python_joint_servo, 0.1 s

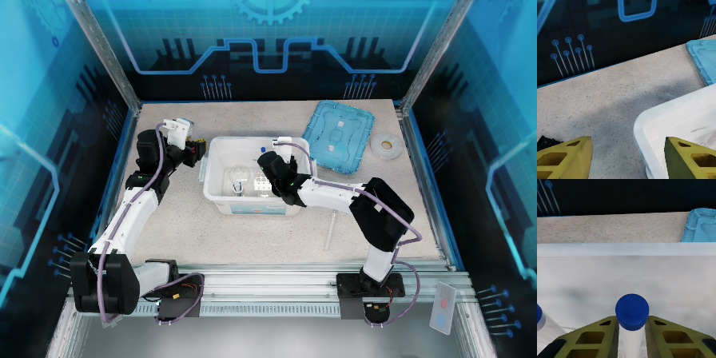R joints 48 103 62 6 44 26, 393 -35 149, 91 -1 -42, -1 -100 1, 14. L joints -3 68 47 -2 21 8, 380 225 251, 85 -39 -36, -42 -91 0, 43. Camera -165 2 959, 50 0 -87, 0 -100 0
right.servo_j([0.846, 1.802, 1.075, 0.109, 0.765, 0.453])
right.gripper.move(0.014)
left.servo_j([-0.050, 1.180, 0.826, -0.035, 0.362, 0.138])
left.gripper.move(0.043)

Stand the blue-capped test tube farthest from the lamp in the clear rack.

right.servo_j([0.846, 1.802, 1.073, 0.114, 0.765, 0.453])
right.gripper.move(0.008)
